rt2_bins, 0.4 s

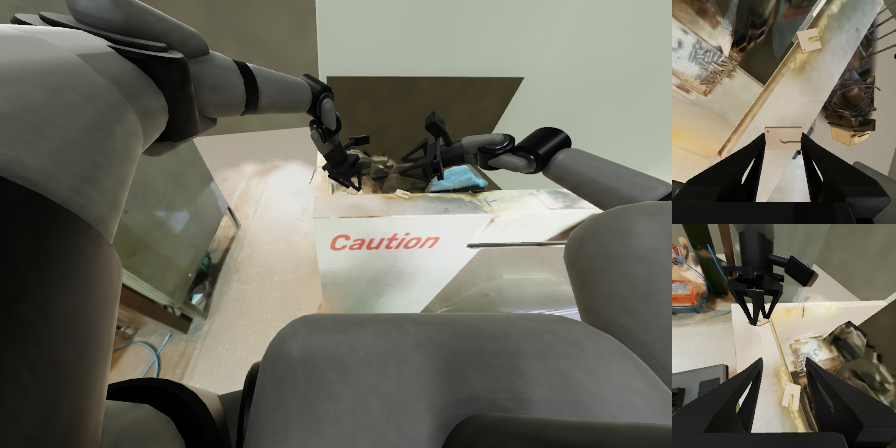R 531 -133 126, 36 79 -49, 93 -28 23, 52. L 529 3 60, -2 -50 -87, -75 -57 34, 43. Base. Camera 63 59 388, 69 -1 -73, 0 -100 1

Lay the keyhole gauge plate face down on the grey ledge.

0 122 162 125 146 89 158 105 124 137 138 69 131 131 153 128 128 128
